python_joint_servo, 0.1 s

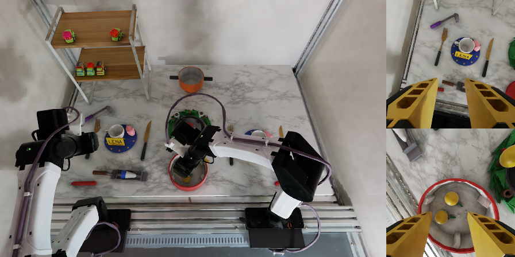R joints 57 99 65 -40 -10 -1, 182 14 75, 1 32 -95, 85 -51 -16, 57. L joints 11 50 52 -59 -1 0, 219 343 198, 53 10 -84, 18 -98 0, 41. Camera -109 -6 850, 50 -1 -86, -1 -100 1
right.servo_j([0.998, 1.736, 1.142, -0.694, -0.170, -0.013])
right.gripper.move(0.057)
left.servo_j([0.193, 0.866, 0.900, -1.034, -0.018, 0.000])
left.gripper.move(0.041)

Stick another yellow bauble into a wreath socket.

right.servo_j([1.006, 1.711, 1.144, -0.694, -0.136, -0.035])
right.gripper.move(0.058)
left.gripper.move(0.042)
